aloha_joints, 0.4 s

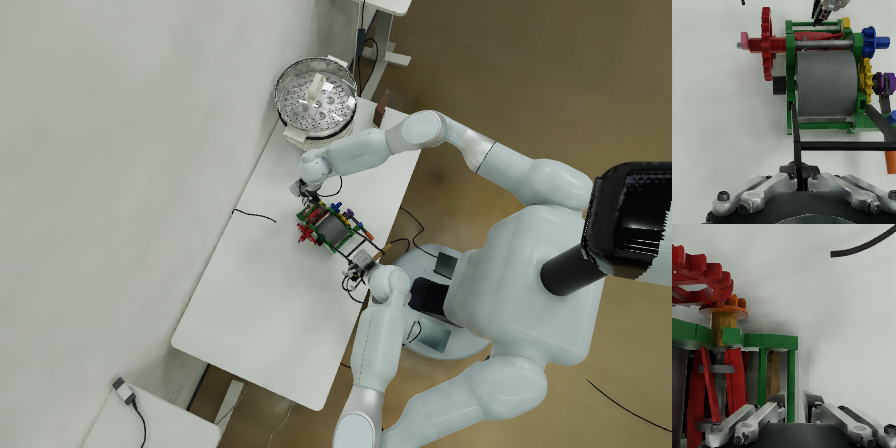R joints 19 75 -90 44 61 -33 -40, 640 -99 29, 11 22 -97, 90 -43 0, 18. L joints -22 -45 77 -126 -129 21 -62, 402 61 175, 39 -18 -90, -43 -90 -1, 6. Camera 390 213 1336, 9 -21 -97, -93 -37 0
[-0.392, -0.782, 1.339, -2.194, -2.243, 0.361, -1.085, 0.06, 0.329, 1.308, -1.566, 0.762, 1.062, -0.574, -0.694, 0.20]

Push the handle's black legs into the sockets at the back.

[-0.392, -0.782, 1.339, -2.194, -2.243, 0.361, -1.085, 0.00, 0.333, 1.319, -1.606, 0.756, 1.102, -0.558, -0.687, 0.18]
